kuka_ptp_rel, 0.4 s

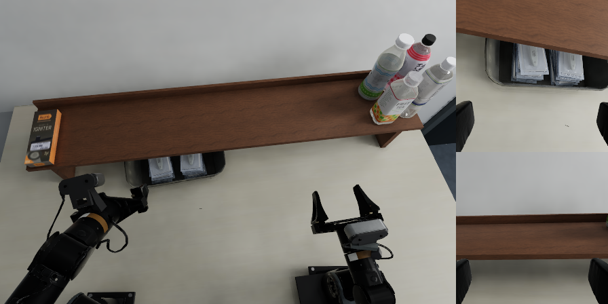R joints 4 2 0 2 4 0, 190 -290 242, 100 6 1, 6 -100 -3, 100. L joints -26 50 -43 17 45 -47, 238 210 258, 69 -18 -70, 3 -96 28, 100. Camera -3 9 902, 45 -7 -89, -11 -99 2

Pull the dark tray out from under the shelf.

L: PTP_REL {A1 -5.78, A2 15.97, A3 -13.77, A4 1.81, A5 9.81, A6 -3.64}
